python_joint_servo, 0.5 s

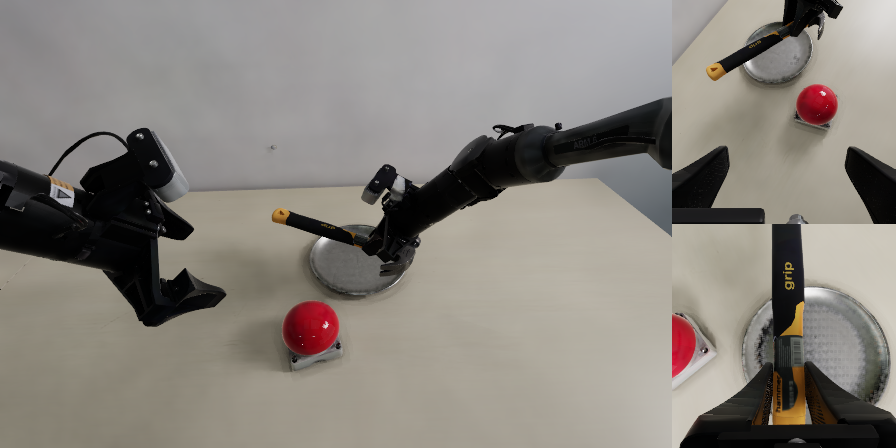R joints 10 111 -68 51 38 -84, 390 -77 98, 25 57 -79, 89 -45 -4, 25. L joints -24 64 -47 -16 46 44, 233 147 229, 43 -39 -81, -83 -53 -18, 98. Camera -13 -13 477, 77 0 -64, -2 -100 -3
right.servo_j([0.168, 1.939, -1.193, 0.887, 0.655, -1.459])
right.gripper.move(0.025)
left.servo_j([-0.426, 1.110, -0.824, -0.281, 0.810, 0.764])
left.gripper.move(0.098)

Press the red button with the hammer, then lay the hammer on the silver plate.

right.servo_j([0.145, 1.985, -1.238, 0.915, 0.628, -1.481])
right.gripper.move(0.000)
left.gripper.move(0.100)
